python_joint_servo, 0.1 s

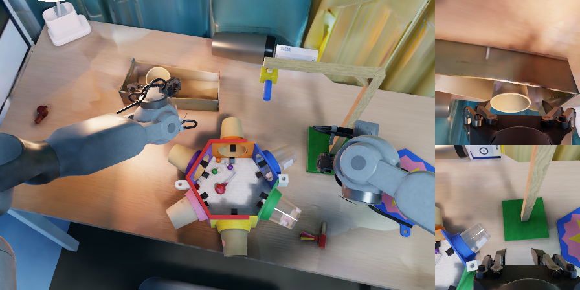R joints 30 38 -82 105 140 -20 56, 524 -204 168, 37 0 -93, 0 -100 0, 45. L joints -6 -60 73 -64 70 5 47, 723 270 86, 72 26 -65, -32 95 2, 89. Camera 120 -13 1089, 40 7 -91, 18 -98 0
right.servo_j([0.521, 0.660, -1.437, 1.841, 2.436, -0.348, 0.978])
right.gripper.move(0.045)
left.servo_j([-0.102, -1.040, 1.275, -1.110, 1.220, 0.079, 0.824])
left.gripper.move(0.089)

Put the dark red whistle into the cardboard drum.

right.servo_j([0.482, 0.565, -1.477, 1.868, 2.286, -0.306, 0.888])
right.gripper.move(0.050)
left.servo_j([-0.142, -0.966, 1.278, -1.260, 1.219, 0.057, 0.876])
